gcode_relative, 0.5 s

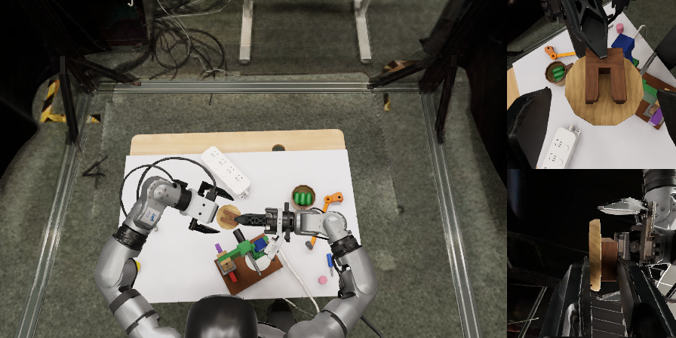R 286 -8 351, 9 99 -6, -27 8 96, 19. L 297 32 358, -15 -75 -65, -87 41 -27, 78. Camera 65 -42 1196, 38 0 -92, -3 -100 -1

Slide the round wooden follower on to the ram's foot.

T1 G91 G1 X0.0 Y0.0 Z0.0 A0.0 B0.0 C0.0 S0.0
T2 G91 G1 X-1.4 Y-9.6 Z-7.4 A0.0 B-0.1 C0.0 S78.4
